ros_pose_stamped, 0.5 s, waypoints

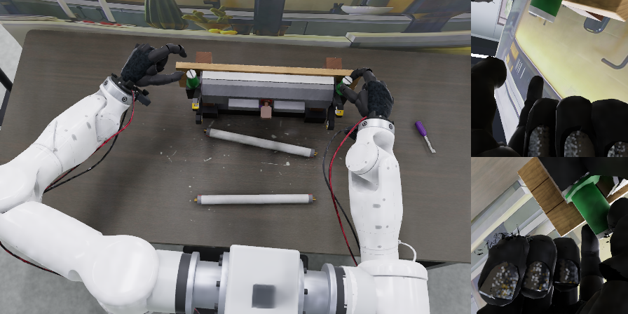R 528 -205 302, 63 74 -24, -76 65 3, 17, tips 9 -141 201, 7 -164 192, 2 -128 109, 15 -127 98, 24 -125 89. L 507 205 361, -5 -99 -10, 92 -9 38, 30, tips -16 139 192, -8 172 187, -18 123 105, -6 123 92, 0 126 80. Camera -41 48 1253, 34 1 -94, 7 -100 1
right_pose: {position: {x: 0.5283, y: -0.2054, z: 0.3019}, orientation: {x: -0.320, y: 0.719, z: 0.269, w: 0.555}}
right_gripper: {position: 0.0173}
right_thumb: {thumb_x: 0.0091, thumb_y: -0.1409, thumb_z: 0.2007}
right_index: {index_x: 0.0074, index_y: -0.1638, index_z: 0.1918}
right_middle: {middle_x: 0.0023, middle_y: -0.1283, middle_z: 0.1094}
right_ring: {ring_x: 0.0151, ring_y: -0.1272, ring_z: 0.0979}
right_little: {little_x: 0.0243, little_y: -0.1251, little_z: 0.0894}
left_pose: {position: {x: 0.5067, y: 0.2051, z: 0.3611}, orientation: {x: 0.628, y: 0.395, z: -0.386, w: 0.549}}
left_gripper: {position: 0.0298}
left_thumb: {thumb_x: -0.0156, thumb_y: 0.1390, thumb_z: 0.1922}
left_index: {index_x: -0.0076, index_y: 0.1724, index_z: 0.1871}
left_middle: {middle_x: -0.0182, middle_y: 0.1227, middle_z: 0.1049}
left_ring: {ring_x: -0.0062, ring_y: 0.1230, ring_z: 0.0924}
left_little: {little_x: -0.0003, little_y: 0.1260, little_z: 0.0801}

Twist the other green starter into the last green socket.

right_pose: {position: {x: 0.5265, y: -0.2022, z: 0.2990}, orientation: {x: -0.213, y: 0.758, z: 0.198, w: 0.584}}
right_gripper: {position: 0.0000}
right_thumb: {thumb_x: 0.0090, thumb_y: -0.1410, thumb_z: 0.2006}
right_index: {index_x: 0.0073, index_y: -0.1639, index_z: 0.1919}
left_pose: {position: {x: 0.5068, y: 0.2050, z: 0.3613}, orientation: {x: 0.628, y: 0.395, z: -0.386, w: 0.549}}
left_gripper: {position: 0.0325}
left_thumb: {thumb_x: -0.0154, thumb_y: 0.1388, thumb_z: 0.1922}
left_index: {index_x: -0.0075, index_y: 0.1721, index_z: 0.1870}
left_ring: {ring_x: -0.0060, ring_y: 0.1230, ring_z: 0.0926}
